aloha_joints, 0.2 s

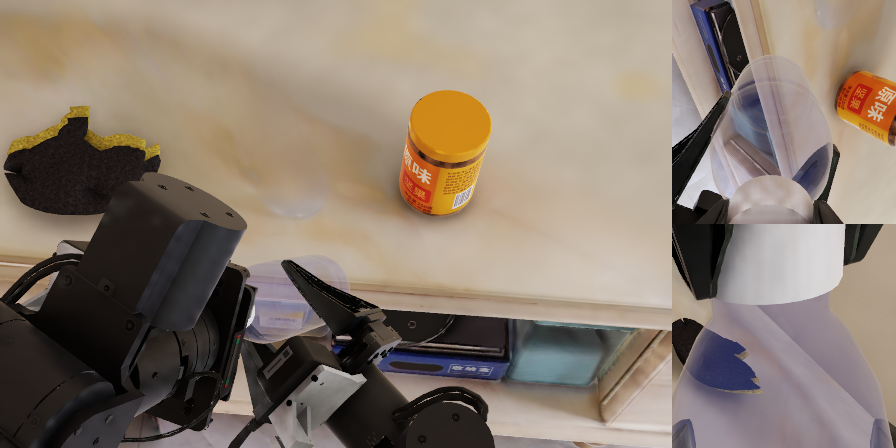R joints 32 79 21 65 -10 -34, 313 11 128, 74 66 12, 49 -65 57, 60. L joints -36 76 87 -64 -6 -104, 278 37 185, 55 -28 -79, 75 -25 61, 28. Camera 13 -14 751, 51 -4 -86, -1 -100 4
[-0.628, 1.331, 1.524, -1.109, -0.097, -1.819, 0.29, 0.563, 1.372, 0.371, 1.128, -0.166, -0.591, 0.61]

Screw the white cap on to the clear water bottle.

[-0.641, 1.304, 1.479, -1.074, -0.116, -1.450, 0.18, 0.569, 1.368, 0.367, 1.137, -0.182, -0.587, 0.20]
